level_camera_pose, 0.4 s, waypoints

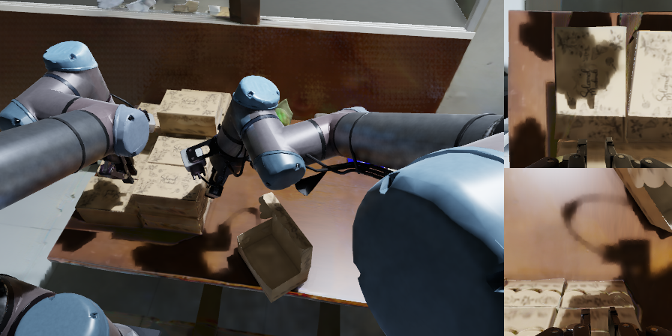R -104 639 509, -37 93 5, -13 0 -99, 20. L -296 612 535, 8 100 -1, 13 0 99, 20. Camera 764, -1 74 67, 100 1 0
R474660377463593505487500401020 L426653384508600499513500599020

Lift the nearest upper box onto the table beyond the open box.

R474665377463593505487500401020 L426657384507600499513500599020
